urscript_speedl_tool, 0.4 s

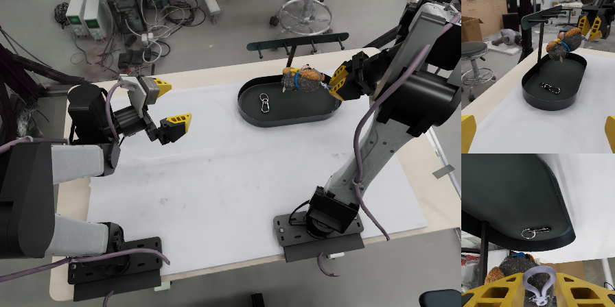R 258 578 472, -65 76 9, -18 -4 -98, 20. L -120 538 399, 84 12 53, 54 -2 -84, 93. Camera 696, 0 89 45, 100 0 0

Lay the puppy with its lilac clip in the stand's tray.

speedl(in_tool([0.015, -0.016, 0.021, -0.01, 0.00, -0.02]), a=5) # right
rq_move(235) # right
speedl(in_tool([0.000, 0.000, 0.000, 0.00, 0.00, 0.00]), a=5) # left
rq_move(0) # left
